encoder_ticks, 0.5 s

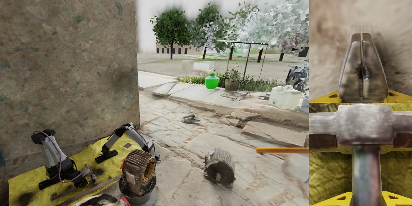R joints 22 84 28 -22 -32 -64, 178 -33 31, -3 57 -82, 100 0 -3, 19. L joints 27 130 94 -64 10 -33, 348 347 10, -8 -24 -97, 88 -48 5, 24. Camera 1119 -184 948, -71 61 -34, 65 76 0
2297,2998,2370,1801,1679,1324,19,2361,3527,3113,1315,2165,1678,24

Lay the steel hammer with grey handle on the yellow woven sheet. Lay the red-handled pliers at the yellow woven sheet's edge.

2495,2987,2440,1862,1726,1560,0,2399,3401,3051,1297,2185,1615,0
